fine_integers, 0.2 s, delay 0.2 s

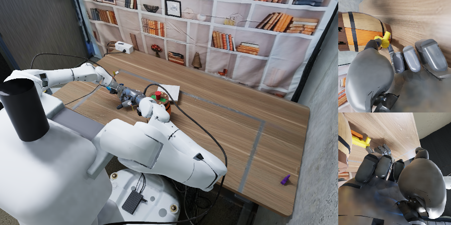R 362 144 171, -22 54 -81, -94 -34 3, 47, tips -66 -135 233, -63 -195 232, -28 -136 138, -7 -141 132, 7 -152 120. L 489 120 68, -42 -89 -19, 36 3 -93, 19, tips -62 152 219, -63 183 219, -32 148 125, -15 158 120, 5 162 111. Camera -231 -439 965, 60 31 -73, 46 -89 0
36180,14392,17051,-22150,15751,7345,4733,-6555,-13536,23292,-6308,-19458,23222,-2824,-13624,13755,-680,-14100,13247,686,-15209,12037,48899,11989,6763,-8803,-22011,19435,1855,-6196,15242,21853,-6269,18261,21942,-3183,14849,12548,-1524,15756,12018,463,16177,11107

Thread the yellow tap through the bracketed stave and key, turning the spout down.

36204,14374,17073,-22153,15750,7344,5039,-6546,-13571,23289,-6277,-19379,23217,-2823,-13621,13760,-680,-14101,13247,686,-15209,12037,48540,12023,6626,-12222,-23565,19044,0,-6208,15225,21860,-6262,18247,21938,-3179,14842,12563,-1524,15756,12018,459,16184,11099
